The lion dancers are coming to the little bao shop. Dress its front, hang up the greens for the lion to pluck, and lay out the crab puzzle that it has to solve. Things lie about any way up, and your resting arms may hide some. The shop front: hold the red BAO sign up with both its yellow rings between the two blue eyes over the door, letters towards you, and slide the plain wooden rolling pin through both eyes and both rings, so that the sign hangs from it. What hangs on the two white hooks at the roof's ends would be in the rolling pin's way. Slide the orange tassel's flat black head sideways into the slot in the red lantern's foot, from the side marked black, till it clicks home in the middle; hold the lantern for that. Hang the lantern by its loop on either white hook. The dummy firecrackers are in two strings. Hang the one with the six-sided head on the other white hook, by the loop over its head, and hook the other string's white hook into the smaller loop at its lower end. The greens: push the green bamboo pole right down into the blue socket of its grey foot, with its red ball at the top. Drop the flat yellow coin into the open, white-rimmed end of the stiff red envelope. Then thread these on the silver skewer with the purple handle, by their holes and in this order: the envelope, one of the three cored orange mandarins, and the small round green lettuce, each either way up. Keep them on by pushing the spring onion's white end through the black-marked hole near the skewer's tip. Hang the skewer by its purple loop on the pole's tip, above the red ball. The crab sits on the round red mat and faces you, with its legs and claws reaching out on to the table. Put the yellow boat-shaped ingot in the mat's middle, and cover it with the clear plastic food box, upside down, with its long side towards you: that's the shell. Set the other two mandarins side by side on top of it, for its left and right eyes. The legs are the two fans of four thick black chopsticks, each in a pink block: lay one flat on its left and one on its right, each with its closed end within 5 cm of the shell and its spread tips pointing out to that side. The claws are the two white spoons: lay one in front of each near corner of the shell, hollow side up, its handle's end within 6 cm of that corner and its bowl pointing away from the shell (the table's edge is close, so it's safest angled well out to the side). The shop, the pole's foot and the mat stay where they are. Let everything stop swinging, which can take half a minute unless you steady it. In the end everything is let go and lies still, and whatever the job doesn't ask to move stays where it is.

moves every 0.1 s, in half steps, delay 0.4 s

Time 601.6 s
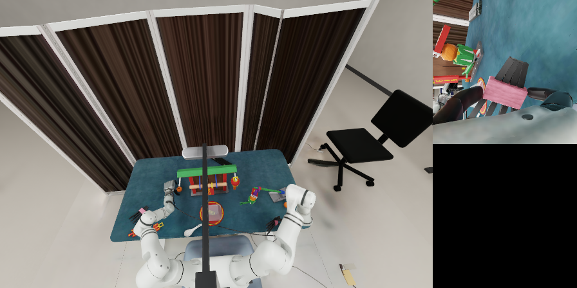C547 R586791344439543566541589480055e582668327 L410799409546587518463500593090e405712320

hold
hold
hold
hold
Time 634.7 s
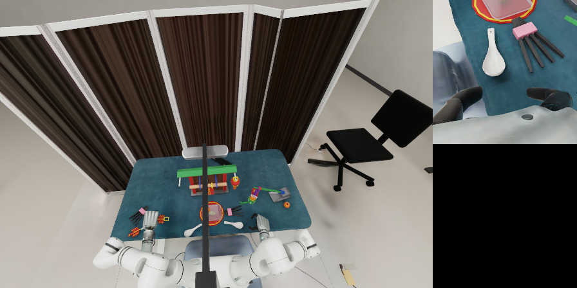C547 R547795345435572523536502593055e596724295 L388780346490595530498470595033e378706289

R574496526495510492500 L523476514509518517490
R549496518498506494500 L517484509505514510490
R551500520498506494500 L517486509505514510490
R560504527496510494500 L519482513509516515490
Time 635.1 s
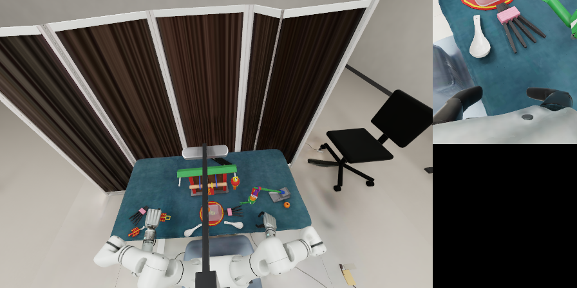C547 R561794348440576525543504590055e601716296 L391775349483591537513465593033e379706291

R574502534497510492500 L523478516511518517490
R548500524498506494500 L517486509505512510490
R548500524498506494500 L517486509505512510490
R556504528496508496500 L519482511507516515490
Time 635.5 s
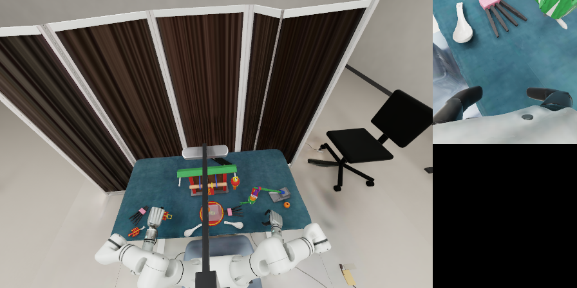C547 R570794351444579526547505588055e603710297 L395772351480588542524463590033e379705293

R572504535496510494500 L523480516511518517490
R550502526498506494500 L515486511507512511490
R546500528500506494500 L517488509505512510490
R554504532498508496500 L521486512507516515490
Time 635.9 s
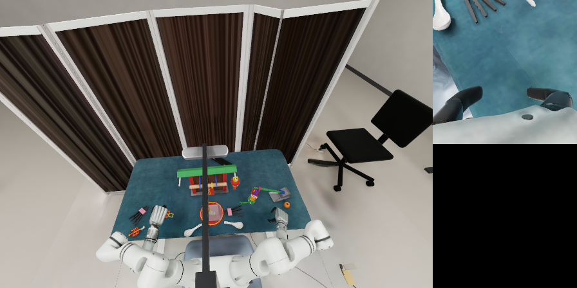C547 R581795356448581527552505585055e604706299 L398768354476584549536461585033e380705295

R569502539498510494500 L523482516511518517490
R548500530500506496500 L515488511507512511490
R546500532500506496500 L517488511507512511490
R553504536500508496500 L519486513509516515490
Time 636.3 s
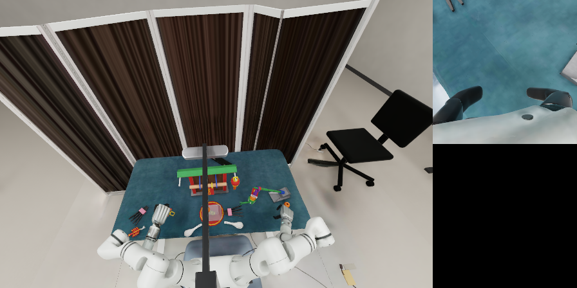C547 R592797361452583528557505582055e604702301 L402765356473579556547461579033e381704297

R565500543502510494500 L523484516509518517490e502490506
R544500529500506496500 L515490509505512512490
R540504531500506496500 L515490511507512513490
R547510540500506496500 L519488515509514515490
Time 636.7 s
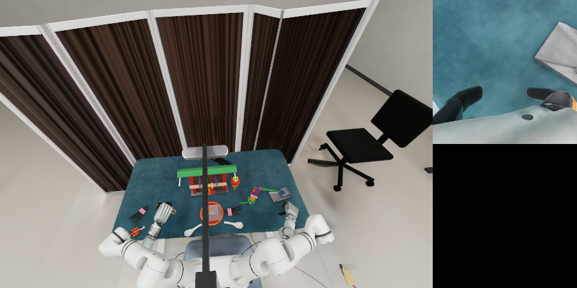C547 R602798367456585530562504579055e604700303 L405762359472572563558461571033e382703299

R559510547502508494500 L525488518509518517490
R538508533502506496500 L517492511505512512490
R515502515 L519488515509516517490
R500500504 L528484522514524523490
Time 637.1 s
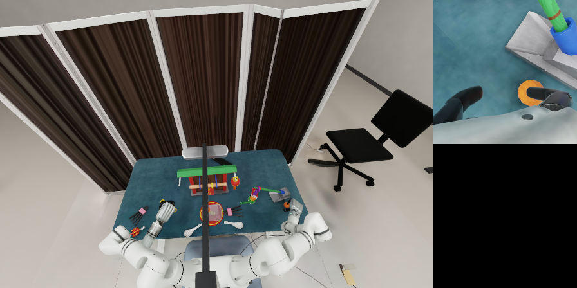C547 R613799374461586532566502575055e603701305 L409759362471566569568464563033e382702301

L536482527518528527490
L536484527516526527490
L538486529516526527490
L536486529516528527490
